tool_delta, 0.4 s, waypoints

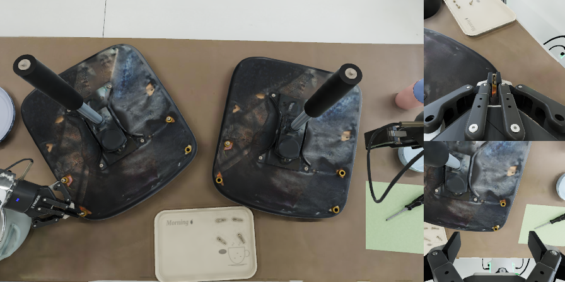R 361 530 75, 2 100 -5, 100 -2 1, 88. L -364 773 -81, 69 63 -36, -45 0 -89, 9. Camera 874, 1 99 15, 100 -1 0

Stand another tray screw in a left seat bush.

R500500500 L496499503500501501491
